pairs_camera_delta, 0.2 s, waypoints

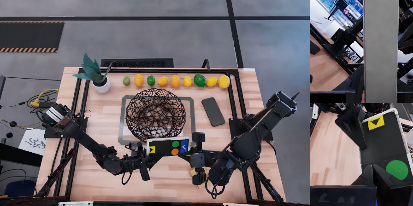R 99 198 725, -80 6 59, 2 -99 12, 0. L 21 211 773, 96 -26 9, 18 34 -92, 13. Camera 1038, 0 -41 -91

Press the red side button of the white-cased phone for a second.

R: position x=+3 y=+10 z=+9 rotation rx=+4.3 ry=-0.3 rz=+1.6 | L: position x=-1 y=-2 z=+1 rotation rx=-4.4 ry=+0.7 rz=-1.4 grip=-13
